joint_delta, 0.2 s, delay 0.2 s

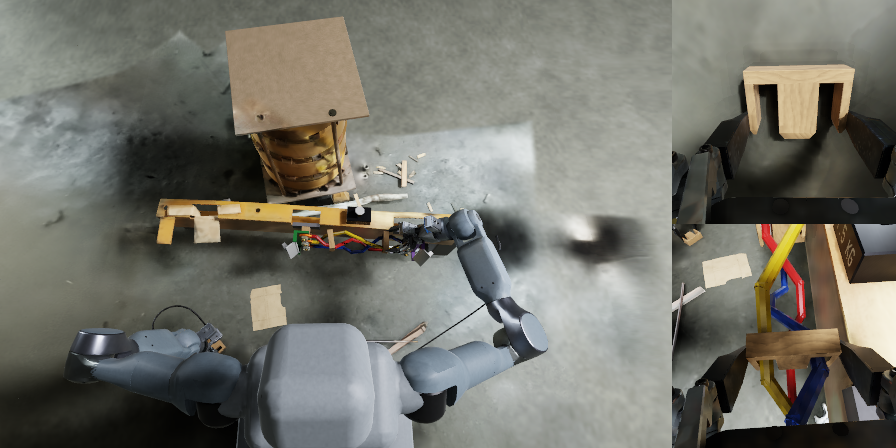R joints -30 31 -9 83 21 -6 -74, 456 -228 329, 6 71 -71, 100 -8 1, 72. L joints 21 -16 93 -88 -55 14 -3, 112 466 13, 0 0 -100, -72 -69 0, 72. Camera 57 -22 1546, 36 -2 -93, -2 -100 1

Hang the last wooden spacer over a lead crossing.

R500499500500500500500487 L486522500474510514504487
